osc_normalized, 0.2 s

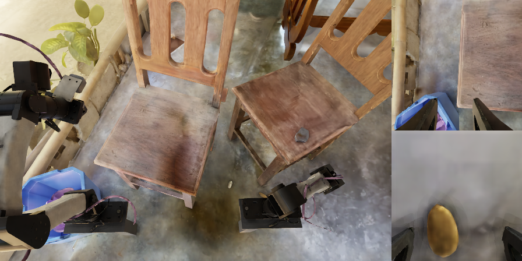R 103 -538 17, 1 0 -100, -28 96 -1, 79. L 267 311 780, 53 -5 -85, -30 -95 -12, 31. Camera -134 -44 1367, 47 -1 -88, -2 -100 0

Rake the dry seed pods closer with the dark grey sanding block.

[0.000, -0.002, 0.000, 0.000, 0.000, 0.000, -0.58, 0.000, 0.000, 0.000, 0.000, 0.000, 0.000, 0.33]
